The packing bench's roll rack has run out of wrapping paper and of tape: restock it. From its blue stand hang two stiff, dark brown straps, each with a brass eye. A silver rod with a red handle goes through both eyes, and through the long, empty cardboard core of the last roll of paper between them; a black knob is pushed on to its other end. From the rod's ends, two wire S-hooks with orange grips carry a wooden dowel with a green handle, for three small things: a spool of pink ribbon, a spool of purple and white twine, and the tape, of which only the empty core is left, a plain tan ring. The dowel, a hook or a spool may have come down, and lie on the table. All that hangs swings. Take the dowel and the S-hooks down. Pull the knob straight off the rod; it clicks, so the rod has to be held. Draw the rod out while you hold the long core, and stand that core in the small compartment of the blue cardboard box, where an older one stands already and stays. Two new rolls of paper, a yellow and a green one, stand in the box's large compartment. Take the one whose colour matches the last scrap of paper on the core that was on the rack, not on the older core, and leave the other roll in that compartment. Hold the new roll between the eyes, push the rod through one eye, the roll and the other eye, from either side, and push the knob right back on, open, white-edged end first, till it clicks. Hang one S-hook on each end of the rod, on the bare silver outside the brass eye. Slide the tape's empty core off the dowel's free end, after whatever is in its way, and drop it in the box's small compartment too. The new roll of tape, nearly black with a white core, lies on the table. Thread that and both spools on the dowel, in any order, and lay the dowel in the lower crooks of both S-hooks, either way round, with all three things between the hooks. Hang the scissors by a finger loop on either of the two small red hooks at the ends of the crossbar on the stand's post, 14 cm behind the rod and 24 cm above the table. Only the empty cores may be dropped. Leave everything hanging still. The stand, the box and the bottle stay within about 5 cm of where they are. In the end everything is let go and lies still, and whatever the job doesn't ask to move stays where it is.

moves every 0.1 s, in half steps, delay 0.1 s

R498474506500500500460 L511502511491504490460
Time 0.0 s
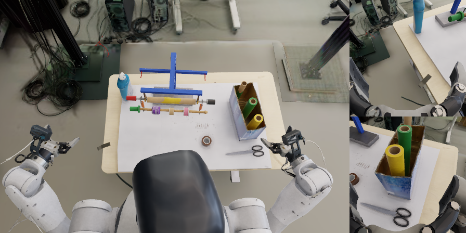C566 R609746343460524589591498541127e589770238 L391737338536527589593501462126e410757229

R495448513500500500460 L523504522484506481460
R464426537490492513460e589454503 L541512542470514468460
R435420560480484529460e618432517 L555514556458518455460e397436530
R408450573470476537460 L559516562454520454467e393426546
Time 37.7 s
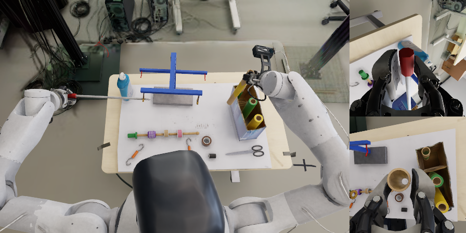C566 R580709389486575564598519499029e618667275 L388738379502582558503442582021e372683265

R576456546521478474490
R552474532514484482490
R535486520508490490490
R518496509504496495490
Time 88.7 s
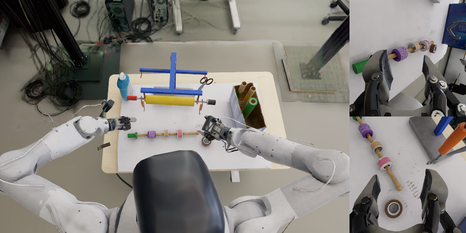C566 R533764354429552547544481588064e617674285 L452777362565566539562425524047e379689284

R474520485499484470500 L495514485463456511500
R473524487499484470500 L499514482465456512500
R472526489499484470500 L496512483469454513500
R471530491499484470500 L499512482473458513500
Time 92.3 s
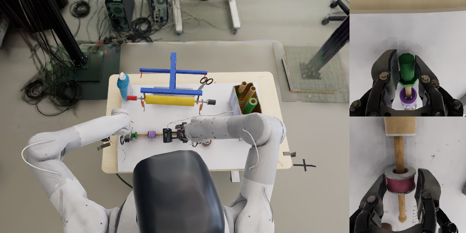C566 R510799357469591526495471595045e573679317 L445802353498600508495492599022e394698303

R501500496500500500460 L501500498500500500479
hold
hold
hold
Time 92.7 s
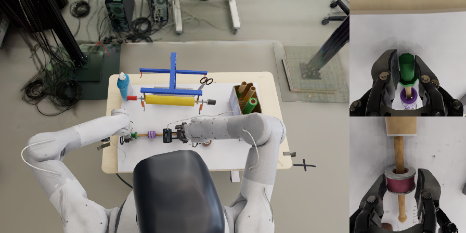C566 R510799357469591526495471595045e573679317 L444802353498600508495492599022e393697302

hold
L496496500
L489494500
L468492500
L451492500
L434496497
L431500496
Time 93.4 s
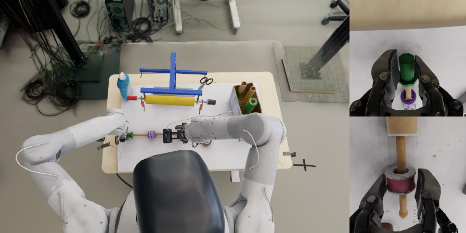C566 R510799357469591526495471595045e573679317 L438800353498600509495491599022e390697299

L427500494
L427500494e466504461
L428500497e468506461
L433502495
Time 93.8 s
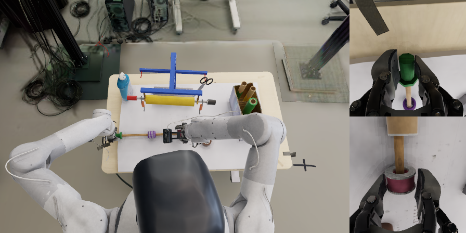C566 R510799357469591526495471595045e573679317 L424800352498600509496491600022e384696292

L449500497
L465500497
L482502497
L490502498
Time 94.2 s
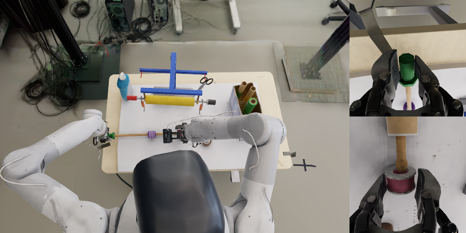C566 R510799357469591526495471595045e573679317 L415800352498600509495491599022e381696288

L494502498
L495502496
L495502496
hold
hold
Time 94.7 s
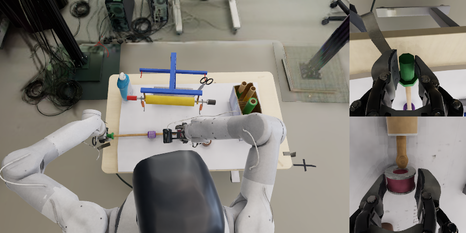C566 R510799357469591526495471595045e573679317 L415800352498600509495491599022e381696288

hold
hold
R499500502500500500519
R499500502500500500519
R496500500497500501515
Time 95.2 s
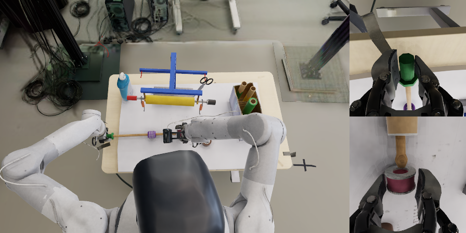C566 R511799357469591526495471595060e573679317 L414800352498600509495491599022e381696288

R492500499
R468502498496500500500
R446502496491500501500
R425502494487498501500
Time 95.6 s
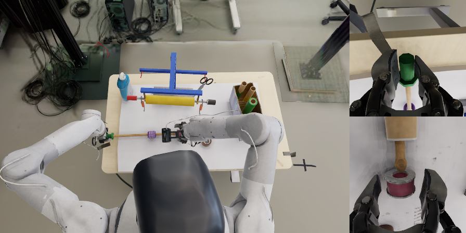C566 R506800356469592523495475597062e570681318 L414800352498600509495491599022e381696288

R420502496487498501500
R432500498491498501500e470530511
R451500498494498500500e484526509
R473500498496500500460
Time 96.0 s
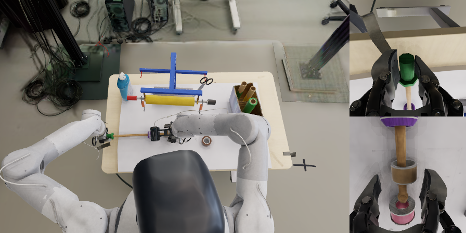C566 R495801356470594516495482598062e564685320 L414800352498600509495491599022e381696288

R486498499499500502460
R494498500499500502460
R494498498499498502464
R494498498499498502464
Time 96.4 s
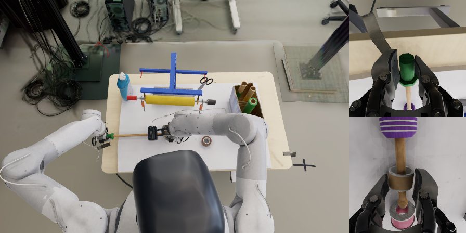C566 R493801356470594515495483598037e563686320 L414800352498600509495491599022e381696288

R496500499500500500464
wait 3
L494500500
L487502501
L464502498
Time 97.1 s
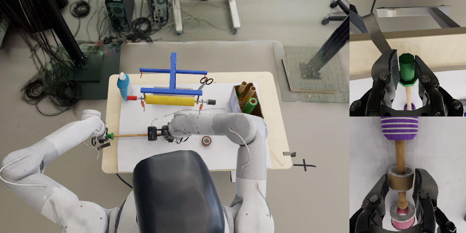C566 R492801355469594515494483598037e563686320 L414800352498600509495491600022e380696287

L447502498
L432502497
L432500498
L445500497
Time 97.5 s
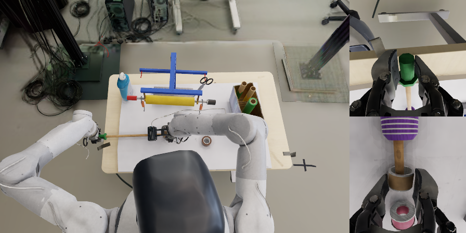C566 R492801355469594515494483598037e563686320 L403801351499600509496491600022e378696283

L464500498
L483500500
L493500501
hold
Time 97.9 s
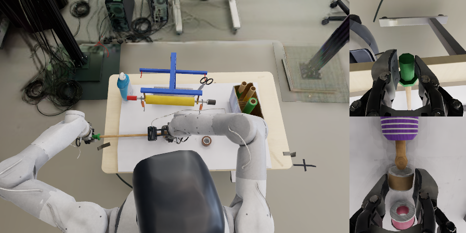C566 R492801355469594515494483598037e563686320 L397801351498600509495491599022e377696281

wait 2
R505480498
R511462494
R526438493
R538424491501502503490
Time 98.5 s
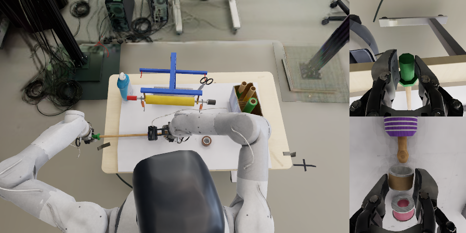C566 R494796354470594515495483598037e566683319 L397801351498600509495491599022e377696281

R567420494505512504490e593452466
R591422493506518507490e617460454
R604426492507522509490
R613426493508522507490
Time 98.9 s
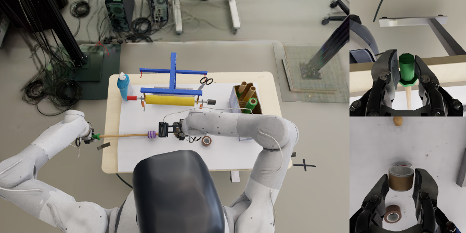C566 R509781353468592520505480598037e584674311 L397801351498600509495491599022e377696281

R617428493508524507490
R616428497507526509490e629506399
R616430506505528509490e622528396
R611430512504530510490
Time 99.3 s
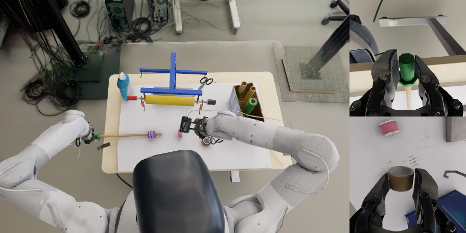C566 R536765353468589532526476594037e610671291 L397801351498600509495491599022e377696281

R609430529504536512490
R609434539501540513490
R607438560499544513490e542546450
R602444573497548514490e524538477
